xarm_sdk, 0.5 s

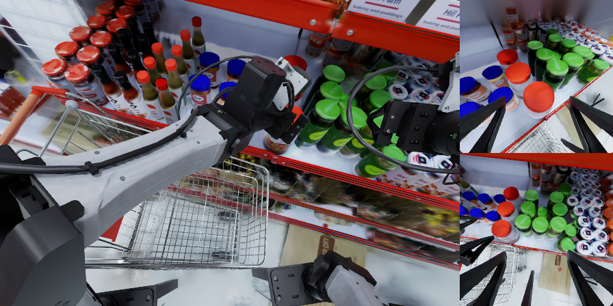R 245 -350 289, 69 -15 -71, -22 -98 -1, 93. L 366 -198 198, 51 -72 -47, -81 -58 0, 97. Camera 61 -9 583, 45 -11 -88, -12 -99 6
right.set_servo_cartesian([245.2, -349.6, 288.9, -179.5, -44.8, -12.8])
right.set_gripper_position(807)
left.set_servo_cartesian([366.2, -197.8, 197.8, 179.6, -61.7, -54.2])
left.set_gripper_position(840)

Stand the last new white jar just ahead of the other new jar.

right.set_servo_cartesian([245.2, -349.7, 288.9, -179.5, -44.8, -12.8])
right.set_gripper_position(808)
left.set_servo_cartesian([356.1, -123.1, 237.7, 179.6, -56.9, -47.9])
left.set_gripper_position(848)
